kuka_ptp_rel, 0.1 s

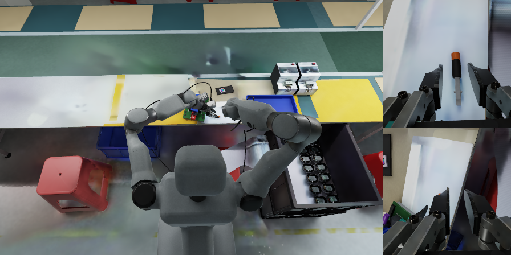R joints -87 -70 46 114 -122 26 29, 508 -241 172, 41 -15 -90, -90 -24 -37, 20. L joints 149 76 -100 -66 -75 27 33, 592 -151 46, 11 -60 -80, -98 -18 0, 28. Camera -160 26 1257, 47 -1 -88, -2 -100 0

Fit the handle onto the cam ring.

R: GRIP(19.5)
L: PTP_REL {A1 0.38, A2 0.60, A3 0.11, A4 0.64, A5 0.14, A6 -0.22, A7 0.05}
L: GRIP(27.9)
